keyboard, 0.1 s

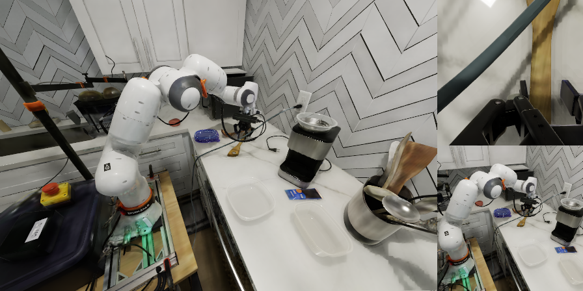R 147 495 772, -11 97 -20, -90 -2 43, 42. Camera 508, -1 58 82, 100 2 0

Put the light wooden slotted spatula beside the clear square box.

> x40
